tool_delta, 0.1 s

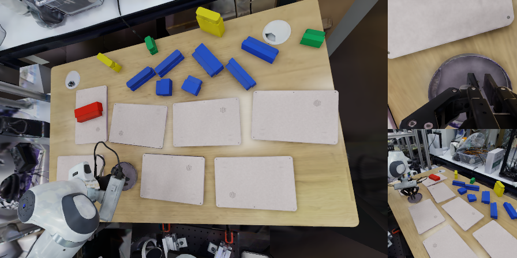R -479 663 -126, 3 100 0, -35 1 -94, 15. Camera 700, -28 95 11, 96 28 0

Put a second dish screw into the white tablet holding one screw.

R497503512499500502501
